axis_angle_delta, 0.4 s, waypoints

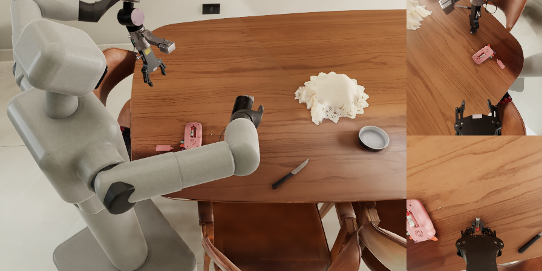R 500 -113 24, 11 8 -99, 58 -81 0, 17. L 404 264 157, 8 -33 -94, -97 -25 0, 70. Camera -85 -644 1162, 37 46 -81, 78 -62 0

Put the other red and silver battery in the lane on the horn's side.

right position: 0.1 -0.1 -1.3; rotation: -0.97 -0.20 0.14 0.3; gripper: 1.6
left position: 0.0 0.0 0.0; rotation: 0.47 -0.22 -0.86 0.1; gripper: 7.1
